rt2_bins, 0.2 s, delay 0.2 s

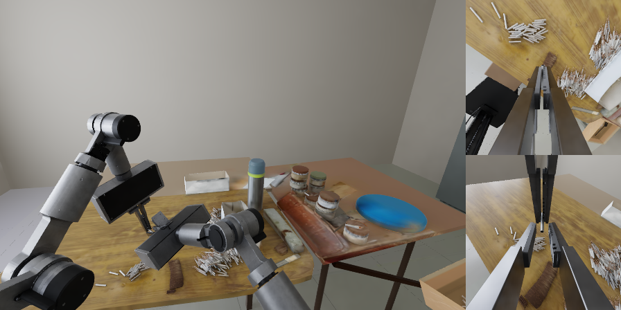R 631 217 175, 61 64 -46, 78 -59 22, 15. L 646 240 179, 17 -13 -98, 78 -59 22, 3. Base. Camera 128 1 581, 94 0 -34, 0 -100 1

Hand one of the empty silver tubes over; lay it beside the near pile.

0 128 128 128 129 128 128 255 128 128 128 128 128 128 255 128 128 128
